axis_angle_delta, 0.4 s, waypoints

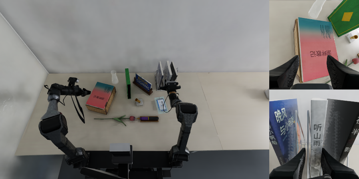R 548 -315 123, 98 4 -20, 4 -100 -2, 29. L 416 303 187, 40 -52 -76, -40 -84 37, 55. Camera -100 -24 1043, 53 -2 -85, -2 -100 1

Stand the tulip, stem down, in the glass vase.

right position: -3.9 -0.6 0.9; rotation: -0.32 -0.88 -0.34 0.8; gripper: 3.0
left position: 0.0 0.0 0.0; gripper: 5.6
